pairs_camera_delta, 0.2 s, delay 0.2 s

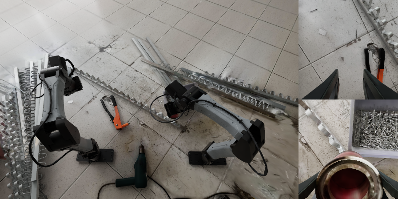R 133 52 834, -11 24 96, 93 -32 19, 73. L -394 -53 833, -10 18 98, 90 -39 17, 38. Camera 911, 0 -50 -87

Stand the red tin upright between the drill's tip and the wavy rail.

R: position x=-44 y=+4 z=-13 rotation rx=+2.5 ry=-2.3 rz=-3.4 grip=-6 | L: position x=-33 y=+6 z=+37 rotation rx=-0.9 ry=-6.8 rz=-14.1 grip=-1
